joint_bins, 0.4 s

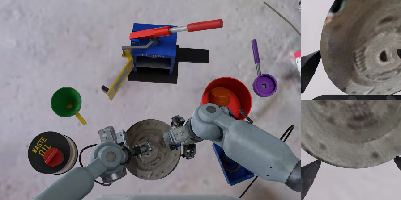R joints -48 56 -34 91 -33 -25 -59, 238 -65 32, -9 23 -97, 95 32 -1, 101. L joints 73 -57 16 -103 -96 18 -55, 195 76 41, 10 -22 -97, 34 -91 24, 101. Camera 127 26 1329, 19 0 -98, 0 -100 0

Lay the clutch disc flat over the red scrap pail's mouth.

128 126 129 131 128 127 127 255 127 127 128 126 126 129 125 254
